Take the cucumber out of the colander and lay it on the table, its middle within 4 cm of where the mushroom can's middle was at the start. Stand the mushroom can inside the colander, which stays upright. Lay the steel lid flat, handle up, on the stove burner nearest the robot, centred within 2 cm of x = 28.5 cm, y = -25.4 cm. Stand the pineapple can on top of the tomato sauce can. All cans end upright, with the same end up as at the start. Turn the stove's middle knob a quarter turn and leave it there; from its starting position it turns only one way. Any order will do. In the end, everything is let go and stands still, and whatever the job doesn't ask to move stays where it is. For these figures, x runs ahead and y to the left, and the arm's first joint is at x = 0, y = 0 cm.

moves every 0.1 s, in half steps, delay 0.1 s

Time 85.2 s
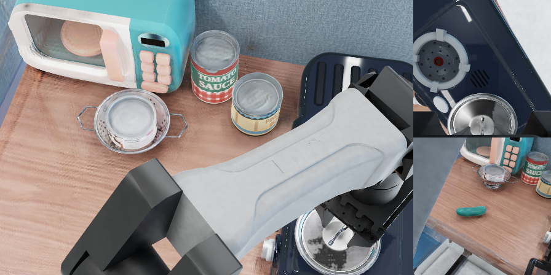C562 R541684318512599511573499432032

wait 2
R499474504505498493500
R497450507511496487500
R485448529522488481500
R474444548533478476500
R463454565540470472500
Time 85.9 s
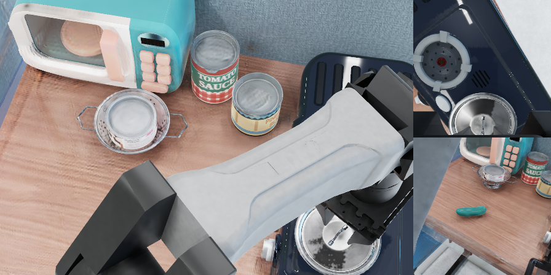C562 R540682319514598515574500433030

R457466580542462473500
R459478587541460475500
R462482588541460475500
R463478587542460473500
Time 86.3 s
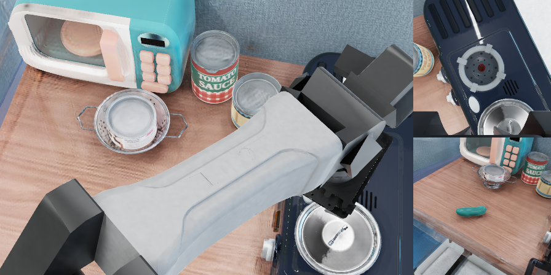C562 R533680328518592534585503447030

R463474587545460472500
R461468588545460472540
R462466590545460472540
R475468567536470477530
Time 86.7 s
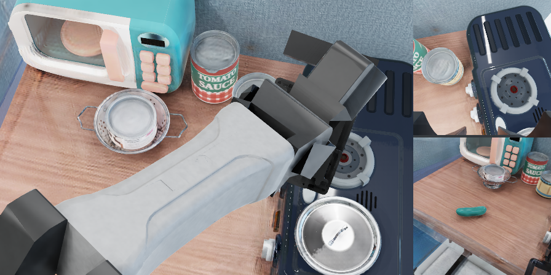C562 R527681339517584552593503464053

R475468561533472480509
R476470553530474482500
R471470549528476483500
R467472543525476484500
